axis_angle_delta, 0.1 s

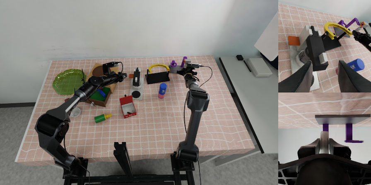R 626 -441 70, 91 -14 -40, 16 99 1, 20. L 436 17 244, 62 -61 -49, -35 -77 53, 33. Camera -158 -44 950, 55 -3 -83, -6 -100 0

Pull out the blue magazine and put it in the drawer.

right position: 0.0 0.3 -0.1; rotation: -0.59 0.64 0.49 0.6; gripper: 0.8
left position: -0.1 0.0 -0.4; rotation: -0.45 0.88 0.12 0.9; gripper: 3.4
